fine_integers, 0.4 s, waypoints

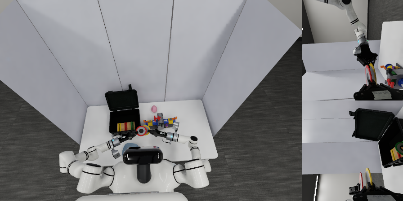R 336 -27 283, 29 96 0, 1 0 -100, 3. L 320 62 302, 40 -92 0, 0 0 -100, 3. Camera -125 -44 1376, 56 -1 -83, -4 -100 -2
33633,-2682,28279,-15574,2248,-2330,299,32018,6158,30220,-4149,20027,-19939,288

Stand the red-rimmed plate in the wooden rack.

33635,-2677,28297,-15564,2226,-2330,0,31957,6630,31269,-4186,20020,-19895,0
